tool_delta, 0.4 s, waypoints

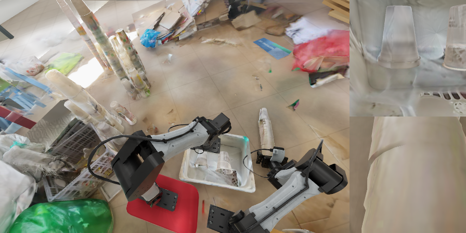R 404 911 219, 12 59 80, 98 4 -17, 98. L 34 664 205, 1 100 9, 98 1 -21, 78. Camera 948, -15 86 50, 99 17 0

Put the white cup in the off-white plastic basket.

R578504439498492498501 L500500500500500500501
